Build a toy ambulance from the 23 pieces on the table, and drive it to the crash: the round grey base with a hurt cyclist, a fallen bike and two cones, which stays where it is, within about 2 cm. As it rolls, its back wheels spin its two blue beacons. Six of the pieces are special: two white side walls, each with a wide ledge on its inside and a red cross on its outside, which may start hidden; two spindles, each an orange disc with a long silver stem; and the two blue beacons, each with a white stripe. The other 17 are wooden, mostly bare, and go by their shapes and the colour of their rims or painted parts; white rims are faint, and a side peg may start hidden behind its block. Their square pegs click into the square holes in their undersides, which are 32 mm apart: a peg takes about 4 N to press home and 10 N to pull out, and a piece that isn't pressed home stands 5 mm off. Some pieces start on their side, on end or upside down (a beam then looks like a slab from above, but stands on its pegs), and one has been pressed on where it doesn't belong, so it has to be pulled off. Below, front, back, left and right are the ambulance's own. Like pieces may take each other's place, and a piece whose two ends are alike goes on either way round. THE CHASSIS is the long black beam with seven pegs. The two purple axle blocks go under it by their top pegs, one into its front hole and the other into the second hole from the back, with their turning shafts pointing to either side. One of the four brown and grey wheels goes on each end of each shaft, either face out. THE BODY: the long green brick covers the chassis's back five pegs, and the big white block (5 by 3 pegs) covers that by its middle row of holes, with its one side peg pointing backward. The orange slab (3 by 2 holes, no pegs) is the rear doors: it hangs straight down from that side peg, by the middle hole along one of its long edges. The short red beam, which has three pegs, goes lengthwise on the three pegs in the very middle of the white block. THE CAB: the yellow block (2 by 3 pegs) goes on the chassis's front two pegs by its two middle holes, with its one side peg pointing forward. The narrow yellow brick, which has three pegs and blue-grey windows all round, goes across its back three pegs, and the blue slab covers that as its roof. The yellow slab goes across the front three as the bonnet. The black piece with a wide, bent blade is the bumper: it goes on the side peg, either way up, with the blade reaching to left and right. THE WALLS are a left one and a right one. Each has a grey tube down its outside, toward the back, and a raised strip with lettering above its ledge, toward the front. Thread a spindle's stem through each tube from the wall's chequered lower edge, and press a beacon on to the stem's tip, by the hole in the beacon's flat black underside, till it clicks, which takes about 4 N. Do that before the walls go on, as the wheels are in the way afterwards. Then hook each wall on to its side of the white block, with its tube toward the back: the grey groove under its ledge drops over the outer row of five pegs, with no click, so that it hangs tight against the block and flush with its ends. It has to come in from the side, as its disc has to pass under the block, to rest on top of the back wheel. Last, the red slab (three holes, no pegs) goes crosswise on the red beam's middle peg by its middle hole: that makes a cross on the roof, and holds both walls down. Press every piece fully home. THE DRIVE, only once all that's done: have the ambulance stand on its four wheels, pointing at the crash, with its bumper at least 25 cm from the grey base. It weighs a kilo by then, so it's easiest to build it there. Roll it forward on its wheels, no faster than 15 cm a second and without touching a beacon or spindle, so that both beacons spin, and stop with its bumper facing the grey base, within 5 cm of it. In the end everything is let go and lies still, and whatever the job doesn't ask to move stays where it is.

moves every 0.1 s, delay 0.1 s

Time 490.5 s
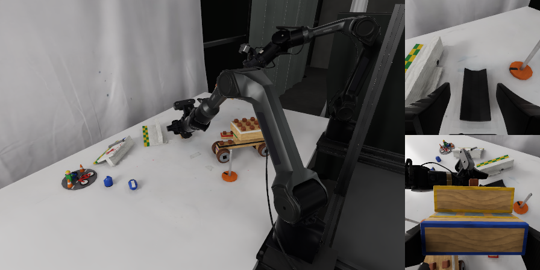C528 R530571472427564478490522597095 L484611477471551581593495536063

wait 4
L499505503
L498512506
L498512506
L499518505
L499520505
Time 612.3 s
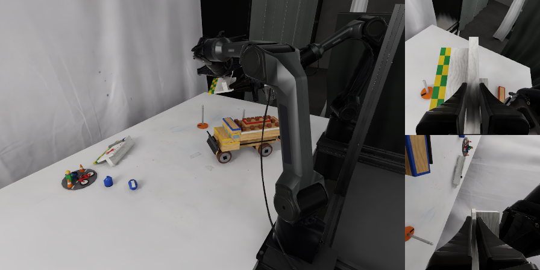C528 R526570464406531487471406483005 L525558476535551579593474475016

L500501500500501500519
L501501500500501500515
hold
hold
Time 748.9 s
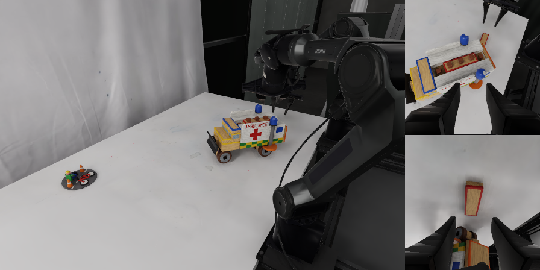C528 R585608497478588458591503458046 L553564424517573566598489487035

R498511498497503500500
R497510497497503500500
R497510498498502500500
R498510498
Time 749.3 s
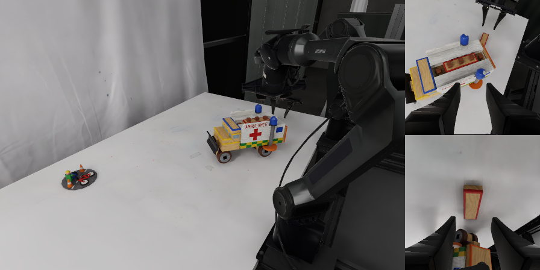C528 R585611496478587457590501456046 L553564424517573566598489487035

R498507498
R498504498
R498502498
R498501498
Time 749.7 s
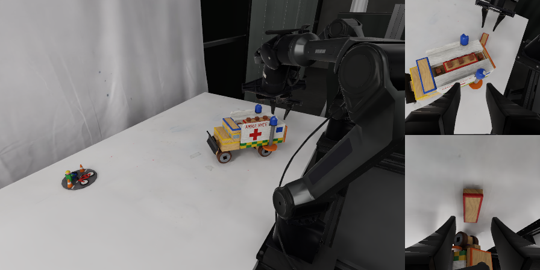C528 R585613496478587457590501456046 L553564424517573566598489487035

R498501498
R498501498
hold
hold
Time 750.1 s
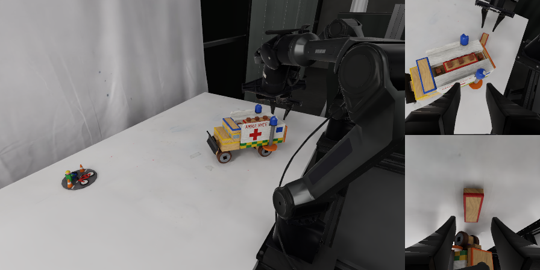C528 R584613496477587456589501455046 L553564424517573566598489487035

hold
hold
R499507498
R498514497
R497518496
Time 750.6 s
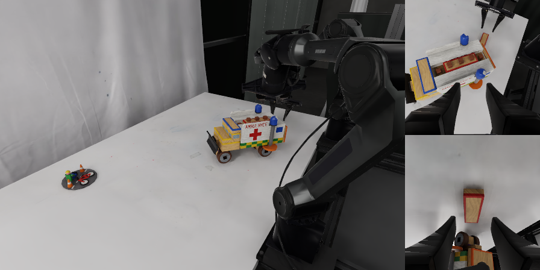C528 R584615495477587456589501455046 L553564424517573566598489487035

R497518497500501500500
R497515498
R498509499
R499507499
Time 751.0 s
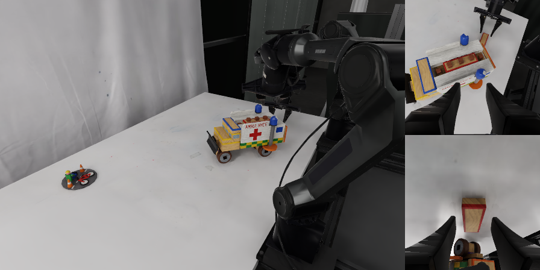C528 R583620494477587456589500454046 L553564424517573566598489487035

R499507499
R499509498
R498509498
R498509498
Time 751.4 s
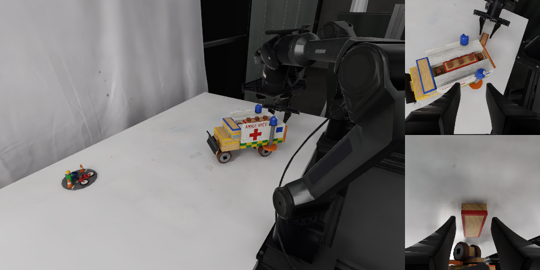C528 R583623494477587456589500454046 L553564424517573566598489487035

R499505499
R500503499
hold
hold
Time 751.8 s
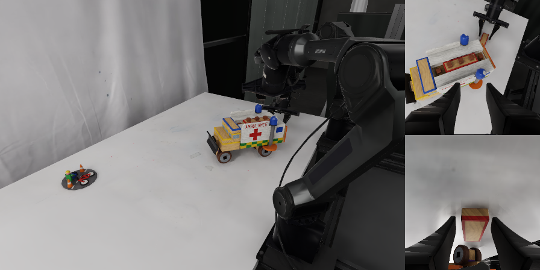C528 R583624493477587456589500454046 L553564424517573566598489487035

hold
R500500500499500500460
R500500500499500500460
R500499500500500500469
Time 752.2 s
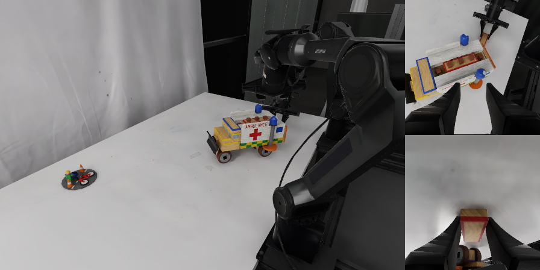C528 R583625493477587456589500454031 L553564424517573566598489487035

R500499500500500500470
R500499500500500500470
R500499500500500500470
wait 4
R500486500 L487502508499499506514
R500473500 L474504515499498511514
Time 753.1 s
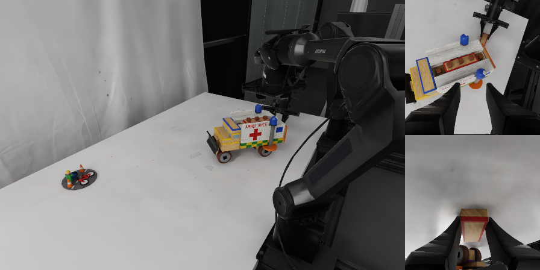C528 R583624493477587456589500454031 L553564424517573566599489486041

R487471506504500501490 L463505522499498516507
R474475514508498502490 L458506526499498518500
R470483516510498503490 L462505524498499517500
R466487516511498504490 L464505523498499517500
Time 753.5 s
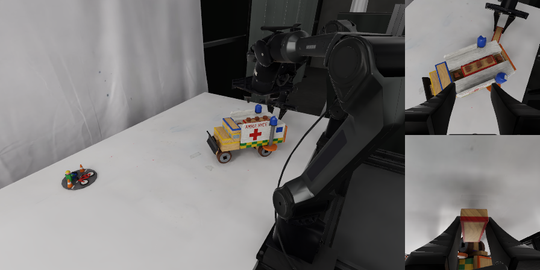C528 R578617495476588459589503454031 L544566430505576565599503488048

R462489516512499505490 L465504522499500516500
R456490518513499507490 L464504523499500517500
R467493515510500505490 L473502517499500512500
R467493513509500505490 L473502517499500513500
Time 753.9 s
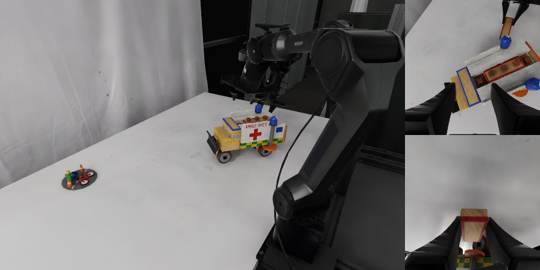C528 R565614499472591469590514458031 L533567437491577563597521488048

R463492511509500506490 L471503519499501513500
R456490512511500508490 L466503522499501515500
R466492510509500506490 L473502517499501512500
R465490508508500507490 L474502518499501513500
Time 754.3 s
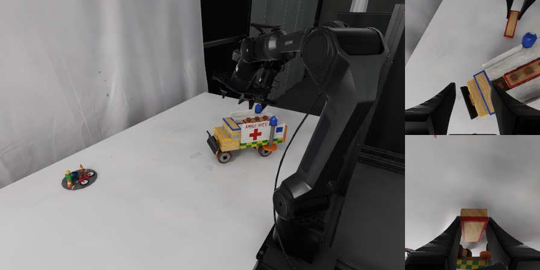C528 R554611500467591475589522461031 L525569442482576562594533487048

R462488506508500507490 L472502520499502514500
R455486506509500509490 L468503523499502515500
R465488505508501507490 L475502517499501512500
R466487503507500508490 L475502517499502512500
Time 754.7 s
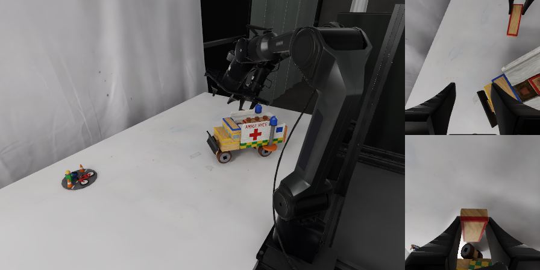C528 R543608500462590481588530463031 L517570448473574562588545484048

R463485500507500508490 L473502519499502513500
R456482499508500510490 L469502523499502514500
R466486500507500508490 L476502518499502511500
R466485498506500509490 L477502518499502511500
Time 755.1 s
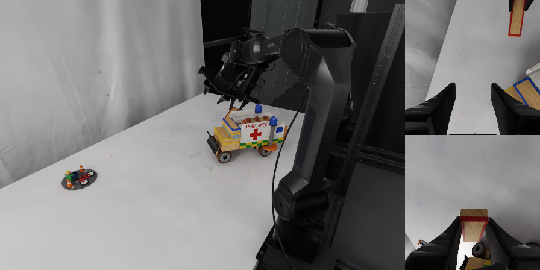C528 R533605498455588485586538466031 L510571453466571561581556480048

R464483496506500509490 L475503520499503512500
R458479494506500511490 L471504524499504515500
R467482496505500509490 L477503518499503511500
R468481494505500509490 L481508518500502507500
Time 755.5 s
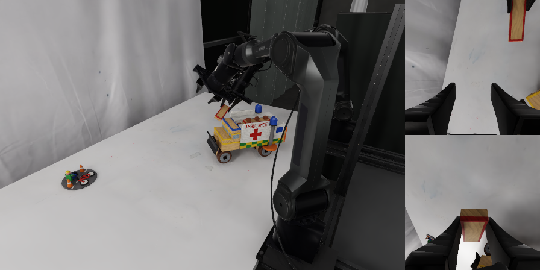C528 R523601495449585488583546469031 L503573459459568561572565476048

R466480492505500510490 L483512519500501504500
R460477489505500512490 L481516523501501504500
R469481493504500509490 L485512517500500503500
R469480491504500509490 L490506510
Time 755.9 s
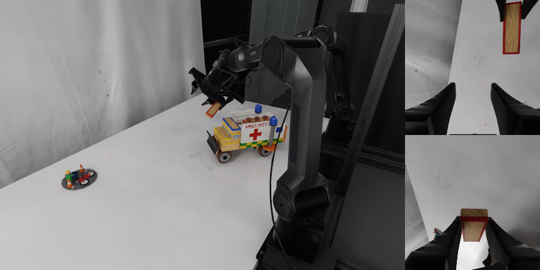C528 R515597491443581489580552470031 L499577464458567561570567475048

R469478489504500510490 L495500505
R467477488504500511490 L496498503
R471478489504500510490 L497499503
R476480491503500509490 L497500502
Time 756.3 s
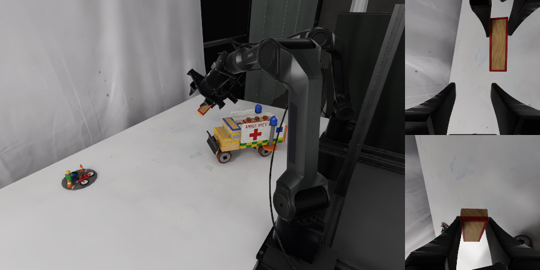C528 R505592485436576490576559472031 L498578465458567561570567475048

R480482492502500508490 L497500502
R482484495502500507490 L498500501
R484485496502501507490
R485486497502501506490
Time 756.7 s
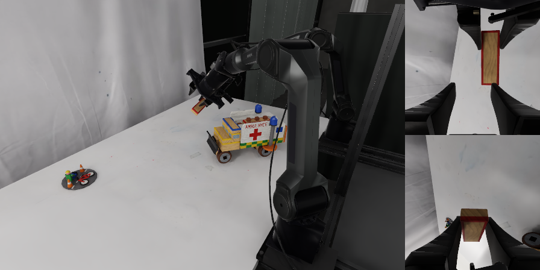C528 R501589482433574489574562474031 L498578465457566561569568476048

R487486498502501506490
R487486499502501506490
R487486499502501506490
R487487499502501506490
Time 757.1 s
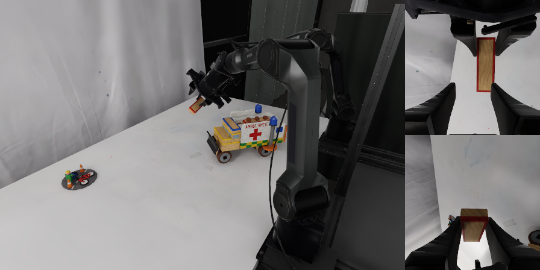C528 R499588480432572489572564473031 L498578465457566561569568476048

R490488501502500505490
R492490502502500504490
R493490503502501504490
R494491504503501504490
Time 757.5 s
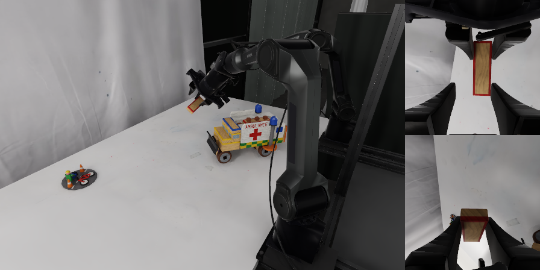C528 R498587479431571489571565473031 L498578465457566561569568476048

R494491503502501504490
R494491504502501504490
R495492503502500503490
R496494502
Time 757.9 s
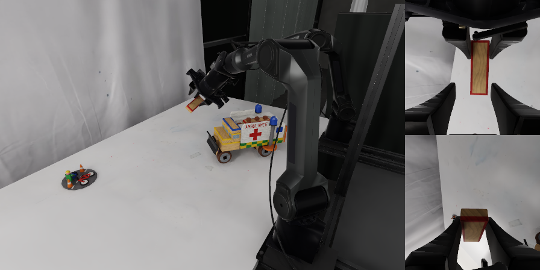C528 R497586479429570490570566473031 L498578465457566561569568476048

R498496501
hold
hold
hold
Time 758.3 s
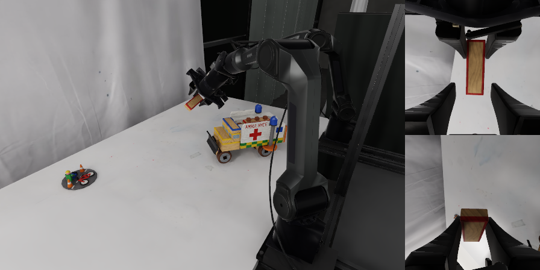C528 R496585480428569491569568474031 L498578465457566561569568476048

L497505505
L495510509
L493513512
L493512511
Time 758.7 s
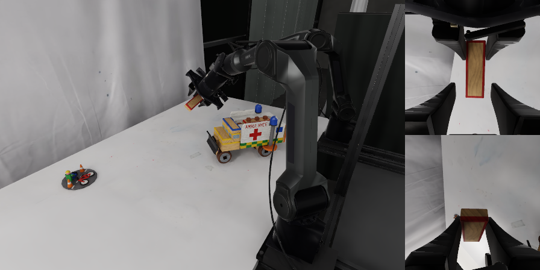C528 R496585480428569491569568474031 L496580468457566561570568475048

L494510509
L496505506
L497503505
L497503505
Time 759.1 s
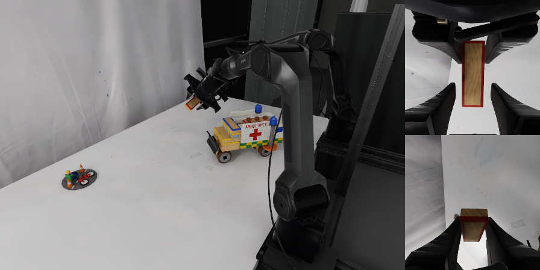C528 R496585480428569491569568474031 L495583470457567561570567475048

L496504506
L496505506
L495505506
L497503504
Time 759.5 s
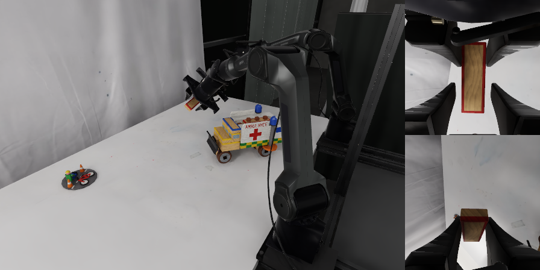C528 R496585480428569491569568474031 L494585472457566561570567475048

L498501502
hold
hold
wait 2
L500499501500501500460
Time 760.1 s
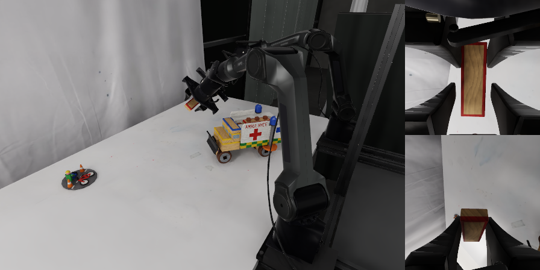C528 R496585480428569491569568474031 L493585472457566561570568476048

L500499500500501500460
L500500500499501500466
L500500500500500500470
L500500500500500500470
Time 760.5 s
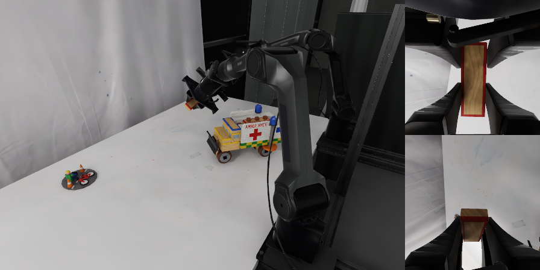C528 R496585480428569491569568474031 L493585472457566562569568475031

L500500500500500500470
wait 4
R500501500500500500520
R500501500500500500520
R500501500500500500516
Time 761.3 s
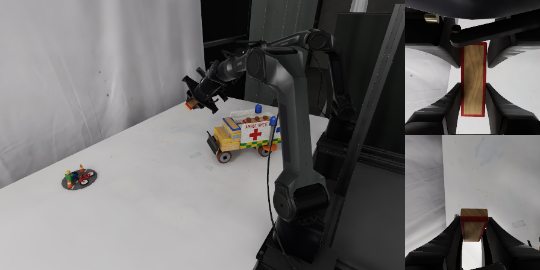C528 R496585480428569491569568474040 L493585472457566562569568475031

hold
hold
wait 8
R511491503 L495495487501495497490
R521482505 L489489475501489494490
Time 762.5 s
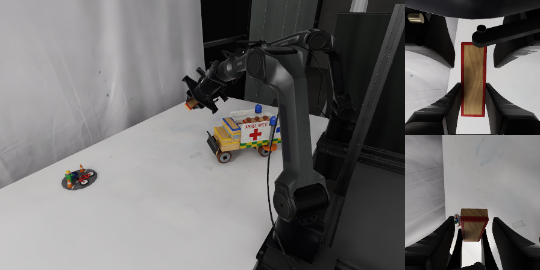C528 R496585480428569491569568475049 L493585472457566561569568475031

R531475510503498500500 L490485466502485491490
R536472515506496500500 L494482463502484489490
R533476516507495500500 L500485468502486489490
R534481518511492500500 L508487470502485487490
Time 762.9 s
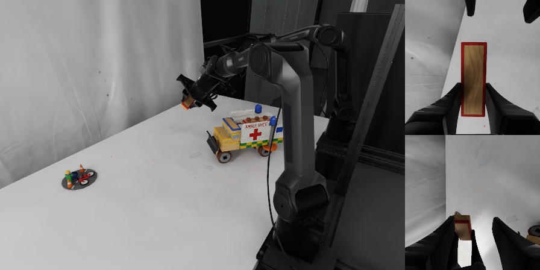C528 R505577482428569492569569477049 L490581464454568557577563486031

R537485520515489500500 L514488471502484485490
R530489517513490500500 L514491476501487488490
R531490517514489500500 L519490477501487487490
R534489517516488500500 L524490476502486485490
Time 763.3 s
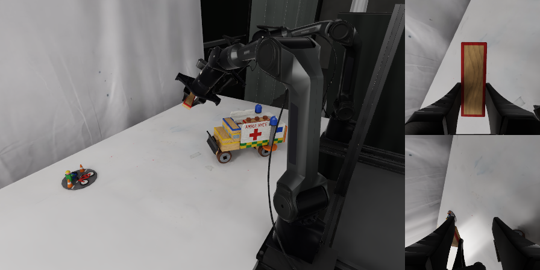C528 R516572488429570494570571496049 L491576455454573551586552502031

R528492512512491500500 L522493480501490487490
R530491512513490500500 L530493482501489485490
R534491513515488500500 L537493481501488483490
R537491513517486500500 L546495482500488481490
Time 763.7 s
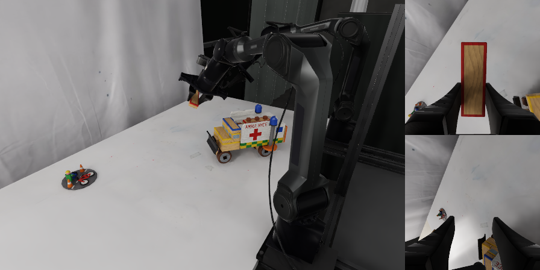C528 R525570493429570497569570516049 L498573450459579547591538515031

R536491511517486500500 L550495484499489481490
R530492508514488500500 L546498487499491483490
R528494506512490500500 L547498490498493485490
R526495504511490500500 L548498493498494486490
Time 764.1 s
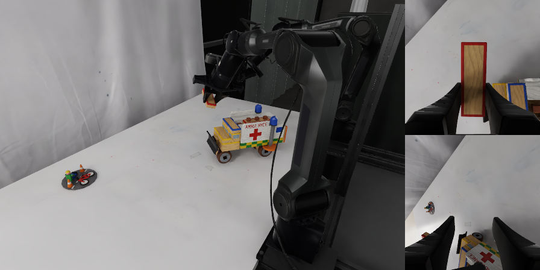C528 R536567496429571499565566537049 L512573446469585542594522526031

R527496504512490500500 L551498494498495486490
R520497502509492500500 L539497495498497489490
R520497502509492500500 L539498495498498490490
R521497501510492500500 L542499495497499490490
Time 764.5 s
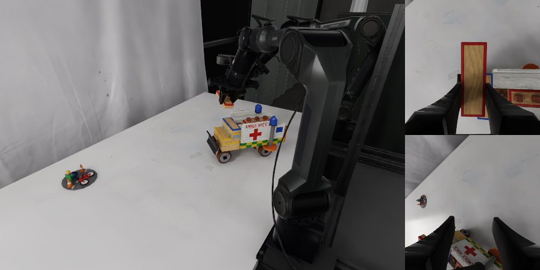C528 R543566497429571500561561550049 L524573445478590539595511529031

R525497501511490500500 L549499496497499490490
R519498501508492500500 L540498496498499492490
R519498500509492500500 L539500496497500492490
R520498499510492500500 L542502496496501492490
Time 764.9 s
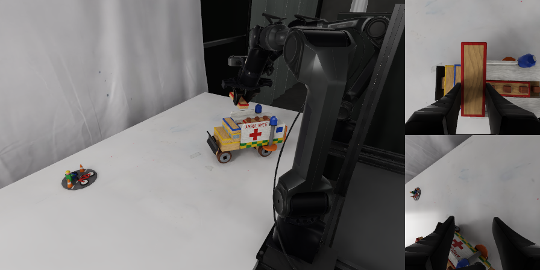C528 R549566498429571502557555561049 L536574445485592536595503530031

R524498499511490500500 L548504496495502492490
R519499499508492500500 L539505496496502494490
R521500498510491500500 L528520496492501495490
R525500496513489500500 L520533497488501497490
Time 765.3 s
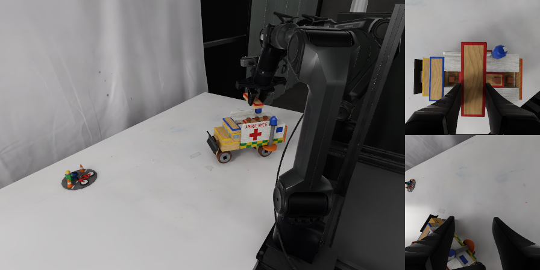C528 R555566498429570503551549571049 L547574445491593535596498528031

R522500496512490500500 L515533496488501498490
R524500495513488500500 L511521496492501499490
R527501494515487500500 L507508496496500499490
R531502492518485500500 L505503495
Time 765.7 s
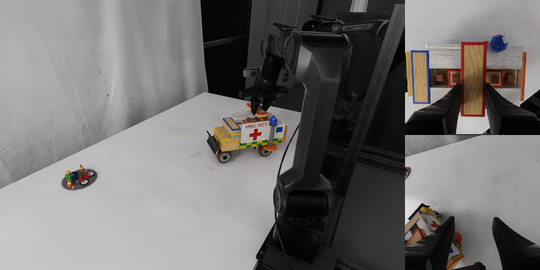C528 R562566497429570505542537583049 L550582445493596526596499528031

R531503491518484499500 L505502495
R521502493513488500500 L505502496
R518503492511489500500 L505502495
R516503492511490500500 L504502496
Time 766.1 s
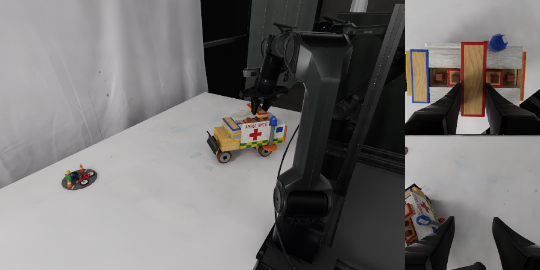C528 R571567495428569507529521593049 L551582445493596526596499529031

R516504491511491500500 L503501497
R511503493507493500500 L501501498
R509502494506494500500
R508502494505494500500
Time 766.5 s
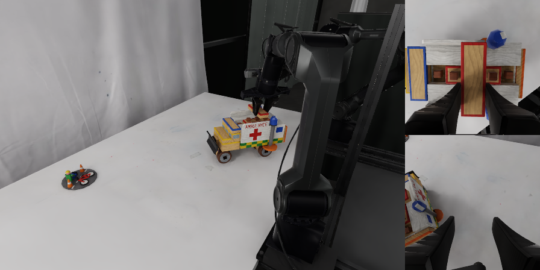C528 R576568494428569509521510597049 L551583445493597524596499528031

R508502493506494500500
R508503493506494500500
R508502494506495500500
R508502494505495500500
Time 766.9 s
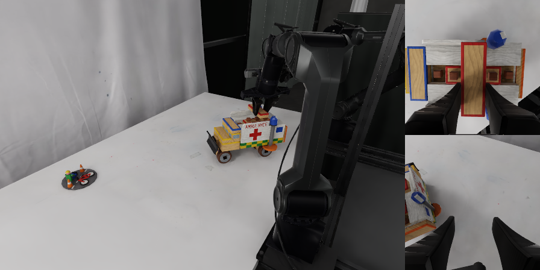C528 R579569492428569510515502599049 L551583445493597524596499529031

R505501495503496500500
R503501496
R501500497
R500500497
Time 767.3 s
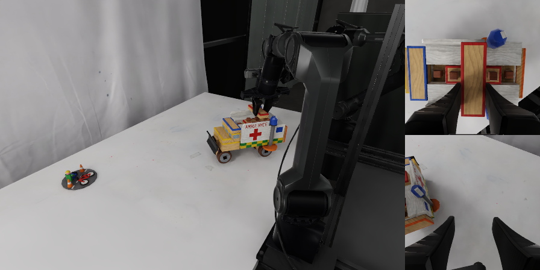C528 R580569492428569510512498599049 L551583444493597524596499529031

R500500497
R500500497
R500500498
hold
